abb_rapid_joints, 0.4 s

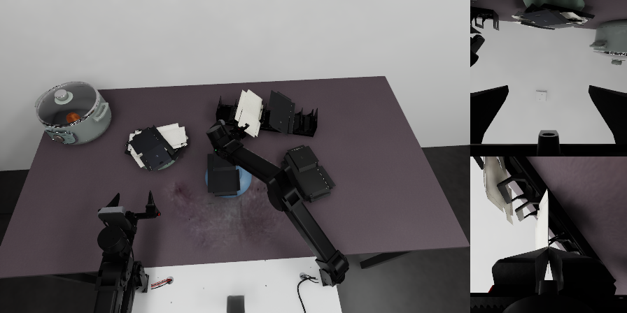R joints 35 152 130 -19 60 -20, 580 -52 78, 82 -44 -37, -3 61 -79, 0. L joints -2 4 9 -10 -1 -5, 243 319 183, 99 0 -14, -1 100 -9, 106. Camera -97 -3 986, 51 -1 -86, -3 -100 -1
T_ROB_R: MoveAbsJ [35.3,151.8,130.5,-19.0,59.6,-20.5], vmax, fine, tool0;
T_ROB_R: g_MoveTo 0.4;
T_ROB_L: MoveAbsJ [-1.7,4.0,8.6,-10.1,-0.7,-4.8], vmax, fine, tool0;
T_ROB_L: g_MoveTo 105.8;

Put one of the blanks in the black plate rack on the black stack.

T_ROB_R: MoveAbsJ [35.4,151.1,136.0,-25.4,60.0,-19.5], vmax, fine, tool0;
T_ROB_R: g_MoveTo 0.0;
